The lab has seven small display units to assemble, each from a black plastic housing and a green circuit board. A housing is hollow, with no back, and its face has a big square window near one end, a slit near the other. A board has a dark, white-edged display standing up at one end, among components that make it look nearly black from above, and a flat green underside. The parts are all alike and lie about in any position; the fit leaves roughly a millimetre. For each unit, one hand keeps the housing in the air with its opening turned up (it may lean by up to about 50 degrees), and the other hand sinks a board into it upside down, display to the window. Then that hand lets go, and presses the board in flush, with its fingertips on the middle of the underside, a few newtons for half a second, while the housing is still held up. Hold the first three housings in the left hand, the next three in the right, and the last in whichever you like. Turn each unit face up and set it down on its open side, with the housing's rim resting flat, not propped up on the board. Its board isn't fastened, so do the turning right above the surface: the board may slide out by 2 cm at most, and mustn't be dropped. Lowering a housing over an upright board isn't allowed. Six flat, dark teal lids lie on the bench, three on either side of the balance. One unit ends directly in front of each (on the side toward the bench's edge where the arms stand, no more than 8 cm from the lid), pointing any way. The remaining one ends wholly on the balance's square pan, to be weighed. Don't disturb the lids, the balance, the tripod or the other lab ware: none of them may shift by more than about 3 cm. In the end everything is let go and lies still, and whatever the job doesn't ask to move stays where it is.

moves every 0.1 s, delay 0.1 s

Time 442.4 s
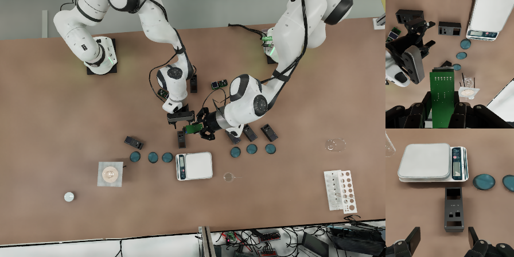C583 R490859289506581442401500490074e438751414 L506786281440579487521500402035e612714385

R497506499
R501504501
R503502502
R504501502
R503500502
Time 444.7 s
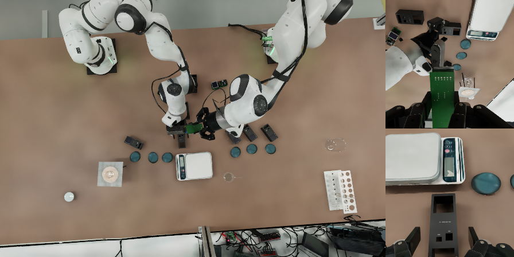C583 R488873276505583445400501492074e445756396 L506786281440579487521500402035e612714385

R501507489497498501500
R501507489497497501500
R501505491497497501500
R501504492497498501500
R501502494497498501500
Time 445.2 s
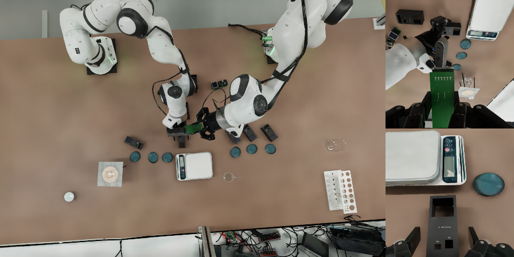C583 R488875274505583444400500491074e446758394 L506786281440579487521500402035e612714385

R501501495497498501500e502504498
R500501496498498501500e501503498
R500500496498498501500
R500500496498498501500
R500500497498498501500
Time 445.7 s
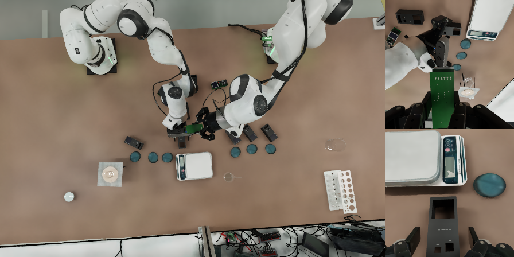C583 R489876273505583444400500491074e446758393 L506786281440579487521500402035e612714385

R500500498498498501500
hold
hold
hold
hold
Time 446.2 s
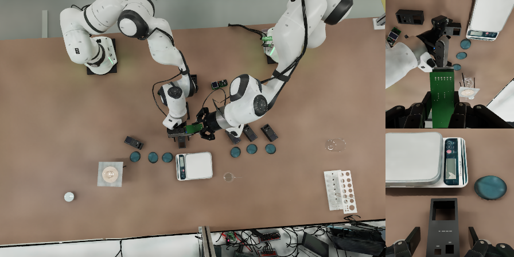C583 R489876273505582443401499490074e447759393 L506786281440579487521500402035e612714385

hold
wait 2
R500499500500500500460
R500499500500500500460
R500499500500500500460
R500499500500500500460
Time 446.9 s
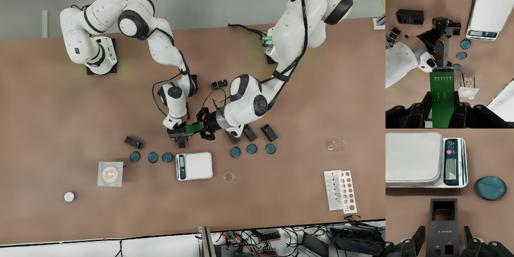C583 R489876273505582443401499490062e447759393 L506786281440579487521500402035e612714385

R500499500500500500460
R500500500500500500460
R499500500500500500460
R499500500500500500460
R499500500500500500460
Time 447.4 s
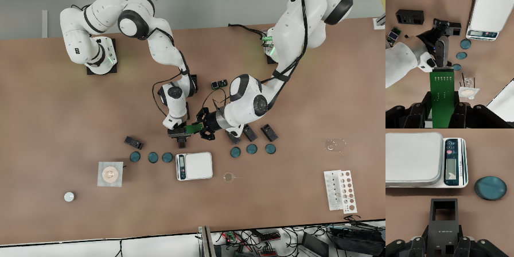C583 R489876273505582443401499489041e447759393 L506786281440579487521500402035e612714385

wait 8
R500499501
R500498501
R500491501
R500484501
R500471501
R500461504
R500459508506501497490
R499461512510502495490
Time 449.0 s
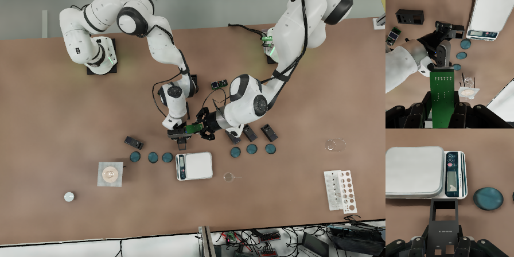C583 R489869270506580440401500490041e446757394 L506786281440579487521500402035e612714385

R499471513517503491490
R499478513522503488490
R500484513525504485490
R503486513527504483490
R507486514527504481490
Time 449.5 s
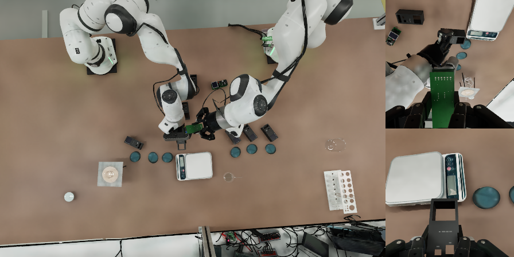C583 R489860270512587453401512496041e439745389 L506786281440579487521500402035e612714385

R512485515527503480490
R514484515526503480490
R515484515526503480490
R514485514526504480490
R513486513525504481490
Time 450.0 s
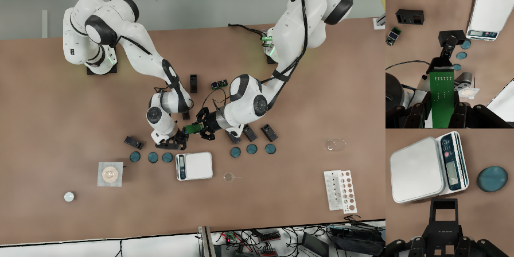C583 R490857271530593478406533509041e429734375 L506786281440579487521500402035e612714385

R512487512525504482490
R512487512525504482490e479491469
R511488512525504482490e481495470
R511488511525504482490
R509487511525504482490
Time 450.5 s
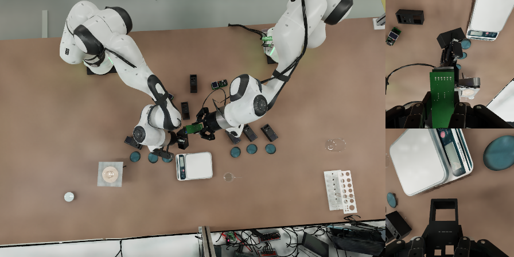C583 R492854273550587502416547527041e422731363 L506786281440579487521500402035e612714385

R509487511524504483490
R509489510524504484490
R509491510525504484490
R508493509525505485490
R507496508526505486490
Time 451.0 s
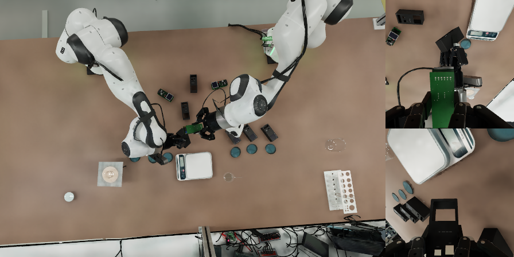C583 R494849275567572518429555544041e418732355 L506786281440579487521500402035e612714385

R507496508526505487490
R508496508527505487490
R509493508528505487490
R509491508529505487490
R510487508529504487490
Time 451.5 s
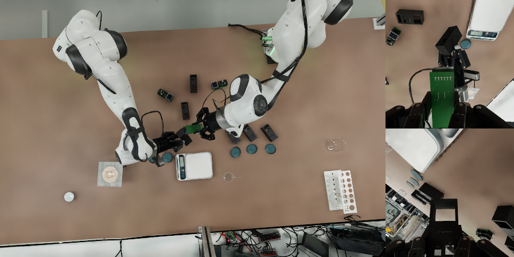C583 R495845276583547530446554565041e416736345 L506786281440579487521500402035e612714385

R510483509529504487490
R511478509529504487490
R512475509529504487490
R513471510529503487490
R513468510529503487490e490507486
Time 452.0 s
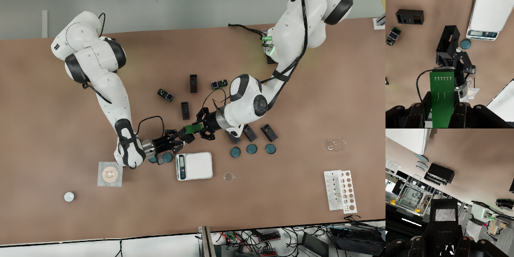C583 R498839277591523533460543581041e414740339 L506786281440579487521500402035e612714385

R513465511529503486490e490504488
R512463511529503485490
R511460512529503485490
R511459513529502485490
R511460513528501486490
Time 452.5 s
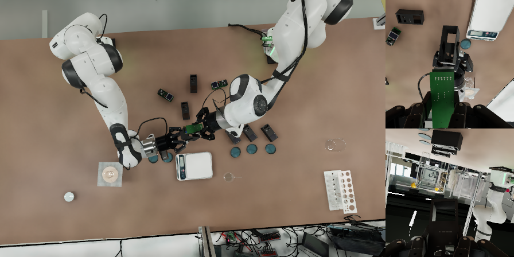C583 R504824278596492528474524594041e411741335 L506786281440579487521500402035e612714385

R510461514526501487490
R506469513521500491490
R503476513517499494490
R499483512513497497490
R497487510510497498490
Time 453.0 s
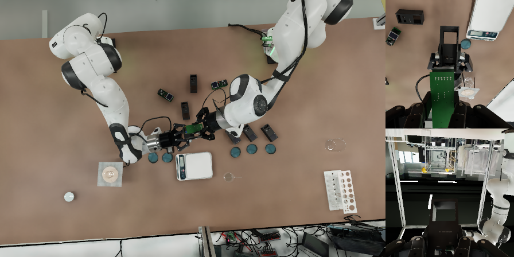C583 R508814279594474520481507598041e410741334 L506786281440579487521500402035e612714385

R496490510508496499490
R496492510508496499490
R496493510507496500490
R497494511507496500490
R497495510506497500490
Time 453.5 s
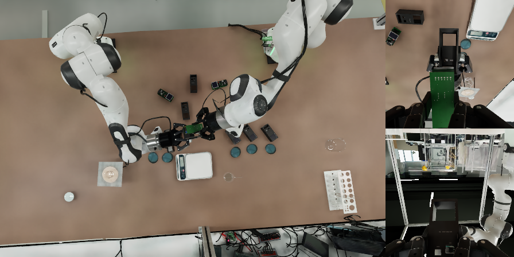C583 R508813279594472520481504598041e409741334 L506786281440579487521500402035e612714385

R498497508504498500490
R499498505
R499500503
hold
hold
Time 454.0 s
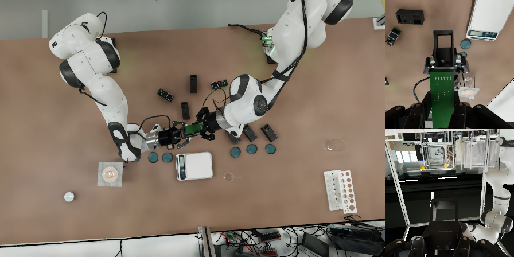C583 R507811281593470520479499598041e409740335 L506786281440579487521500402035e612714385

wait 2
L502503500499499500490
L505505501
L511512502497497500490
L517517503495495500490
L521520506493494500490
L523519509493495500490
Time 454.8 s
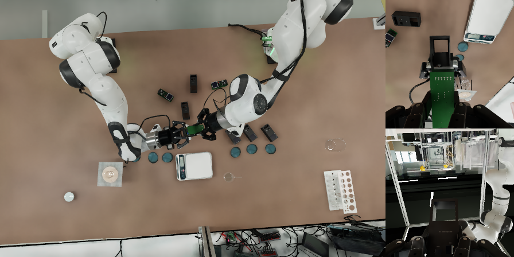C583 R507811281593471520479499598041e409739335 L507789280440579484524499403035e612714385

L521514510494496501490
L520511510494498500490
L517508509495498500490
L514506509495499500490
L510503507496500500490
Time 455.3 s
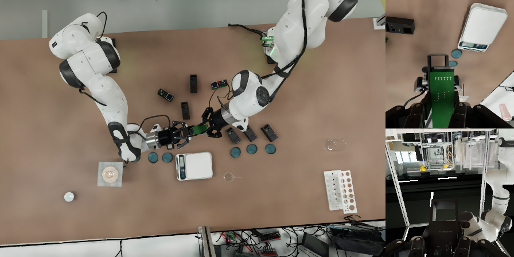C583 R507811281593471520479499598041e409739335 L514797281442578475531493405035e616712388

L507502506496501500490
L505501505496501500490
L502501504496501501490
L500501504497502501490
L498501504497502501490
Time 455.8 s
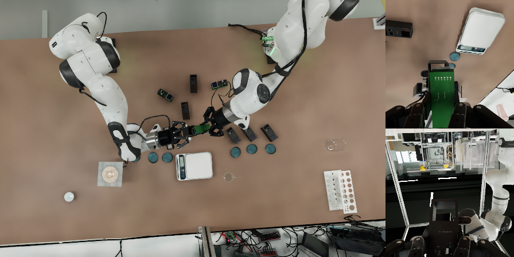C583 R507811281593471520479500598041e409739335 L515800282443577473533491406035e617712388

L498501503498502501490
L497501502
L497501502
L497501501497501500490
L498500501497501500490
